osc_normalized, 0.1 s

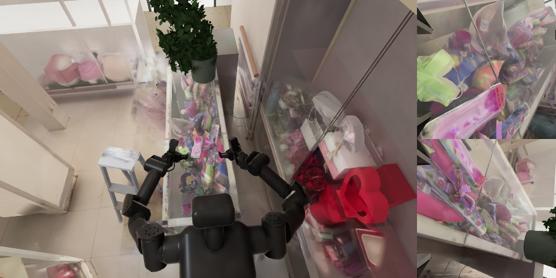R 596 -135 100, 77 35 -53, 42 -91 1, 106. L 642 165 15, 66 -39 -65, -50 -86 0, 96. Camera -114 11 1312, 54 -3 -84, -9 -100 -3

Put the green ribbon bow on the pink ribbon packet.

[0.000, 0.000, 0.000, 0.000, 0.000, 0.000, -1.00, -0.001, -0.003, 0.000, 0.000, -0.013, 0.001, -0.05]
